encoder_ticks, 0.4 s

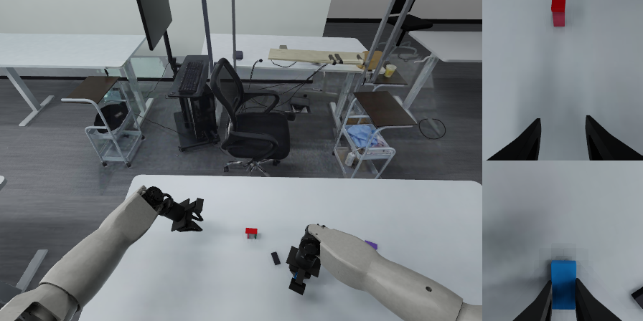R joints -24 -36 61 85 46 23 74, 432 -138 23, -17 7 -98, 43 90 -1, 20. L joints 24 37 -39 -69 -3 0 68, 575 208 105, -1 -64 -77, -100 1 0, 38. Torso joints -170. Base. Camera 159 61 887, 68 0 -73, 0 -100 0
1770,1638,2737,3011,2571,2309,2885,20,2325,2471,1609,1262,2019,2051,2823,38,-170,0,0,2048

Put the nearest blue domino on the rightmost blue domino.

1770,1639,2738,3010,2575,2309,2880,36,2325,2471,1609,1262,2019,2051,2823,39,-170,0,0,2048
